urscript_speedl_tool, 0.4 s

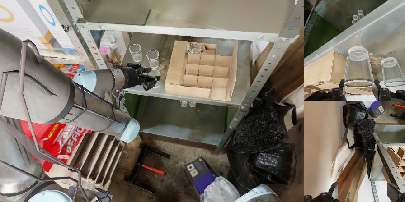R 422 326 224, 10 87 49, -98 0 20, 87. L -65 661 495, 64 58 50, -61 -1 80, 53. Camera 751, -9 87 49, 99 11 0

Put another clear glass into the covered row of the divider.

speedl(in_tool([0.000, 0.000, 0.000, 0.00, 0.00, 0.00]), a=5) # right
rq_move(0) # right
speedl(in_tool([-0.050, -0.019, -0.025, -0.30, 0.06, -0.06]), a=5) # left
rq_move(218) # left
